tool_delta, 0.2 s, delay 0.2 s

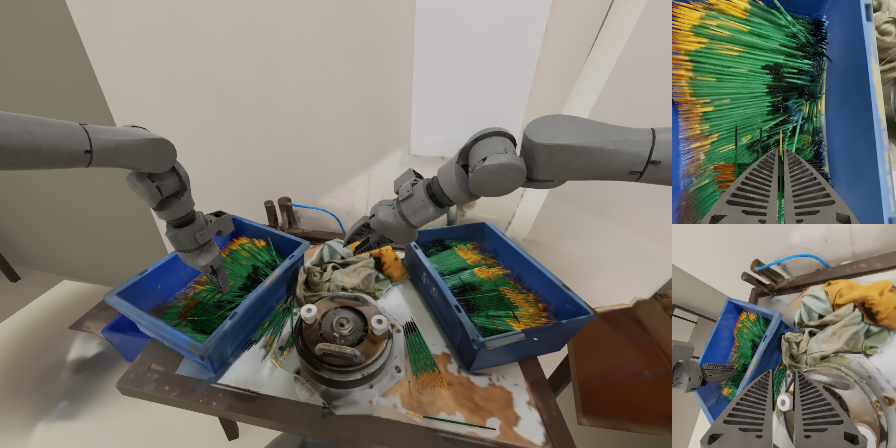R 46 376 511, -54 75 39, 83 56 8, 27. L -293 535 523, 10 99 14, 86 -1 -51, 4. Base. Camera 636, 1 53 85, 100 -2 0

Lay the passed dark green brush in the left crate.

R500499504500500500501 L490496536501499502496 B500500500
